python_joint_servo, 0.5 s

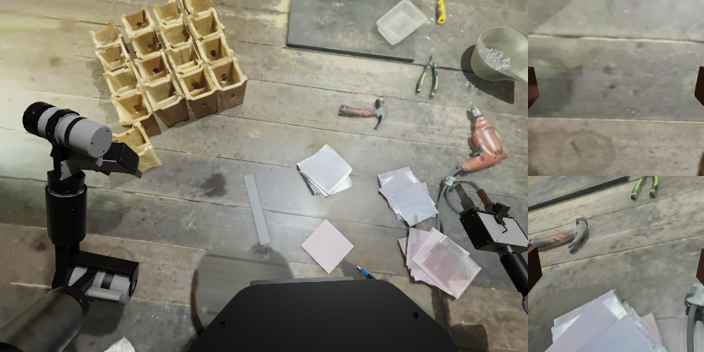R joints 66 -80 -76 -116 32 27 1, 391 -461 193, 93 1 -37, -12 -94 -31, 74. L joints -112 -86 106 -113 -14 132 -16, 468 455 210, 1 -2 -100, -13 -99 1, 74. Camera 222 126 945, 29 -4 -96, -4 -100 3
right.servo_j([1.144, -1.391, -1.327, -2.025, 0.563, 0.463, 0.022])
right.gripper.move(0.074)
left.servo_j([-1.963, -1.507, 1.855, -1.973, -0.244, 2.306, -0.286])
left.gripper.move(0.074)

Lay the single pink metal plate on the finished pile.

left.servo_j([-1.938, -1.497, 1.894, -1.977, -0.296, 2.222, -0.192])
